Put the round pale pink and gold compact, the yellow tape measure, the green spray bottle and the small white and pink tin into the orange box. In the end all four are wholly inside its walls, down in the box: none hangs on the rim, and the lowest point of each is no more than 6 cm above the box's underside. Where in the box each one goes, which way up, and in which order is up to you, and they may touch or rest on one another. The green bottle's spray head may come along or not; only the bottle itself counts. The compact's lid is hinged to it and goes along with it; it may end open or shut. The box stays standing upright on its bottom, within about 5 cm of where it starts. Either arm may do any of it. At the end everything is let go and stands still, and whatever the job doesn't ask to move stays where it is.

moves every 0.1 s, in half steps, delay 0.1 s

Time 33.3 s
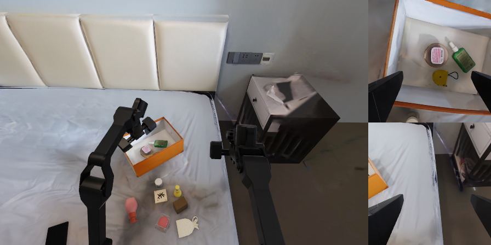C546 R552641357505565576600499495086 L450667383490595531569484571085

hold
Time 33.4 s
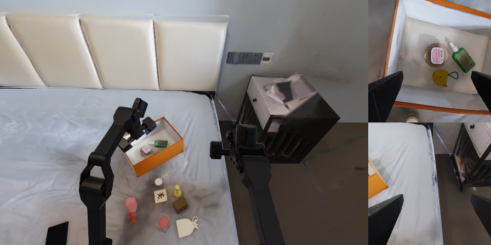C546 R552641357505565576600499495086 L450667383490595531569484571085

done
